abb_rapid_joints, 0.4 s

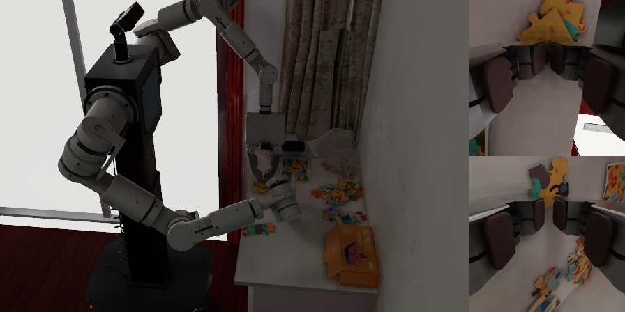R joints 146 -87 62 53 -120 82 -148, 593 -43 19, 12 65 -75, 15 74 66, 25. L joints 154 -107 -93 -71 148 42 89, 483 128 11, 3 -29 -96, -99 -10 0, 20. Camera 539 -1560 1284, -9 82 -56, 99 10 0
T_ROB_R: MoveAbsJ [146.3,-87.2,62.3,53.2,-120.3,81.8,-148.2], vmax, fine, tool0;
T_ROB_R: g_MoveTo 24.9;
T_ROB_L: MoveAbsJ [153.6,-107.1,-93.0,-71.3,148.4,42.0,88.7], vmax, fine, tool0;
T_ROB_L: g_MoveTo 20.3;

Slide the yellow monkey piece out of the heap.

T_ROB_R: MoveAbsJ [147.3,-87.7,62.1,53.3,-120.6,82.4,-146.9], vmax, fine, tool0;
T_ROB_R: g_MoveTo 27.0;
T_ROB_L: g_MoveTo 20.6;
